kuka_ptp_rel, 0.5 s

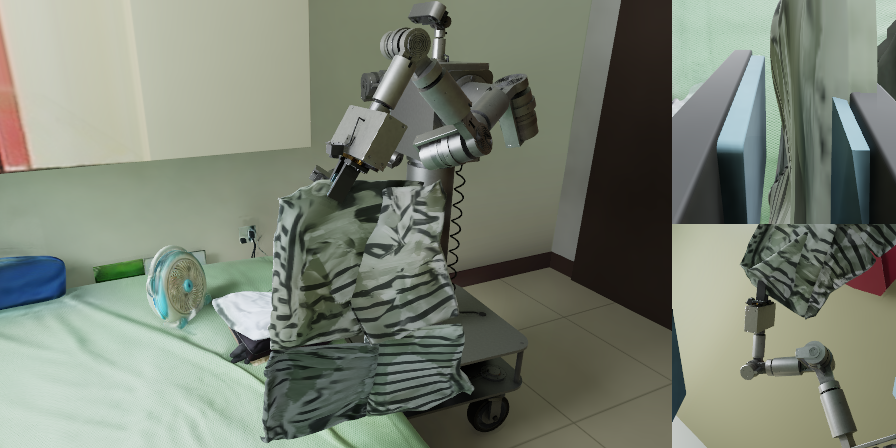R joints 88 -71 63 74 -47 54 21, 290 -199 433, 38 92 5, -76 34 -55, 55. L joints -157 -59 102 -73 -32 105 -1, 567 629 679, 52 3 -86, 2 -100 -2, 11. Camera 855 1408 923, -33 -88 -34, -94 35 0

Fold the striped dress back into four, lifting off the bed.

L: PTP_REL {A1 1.09, A2 2.36, A3 0.41, A4 -2.99, A5 -9.24, A6 0.79, A7 8.54}
L: GRIP(0.0)
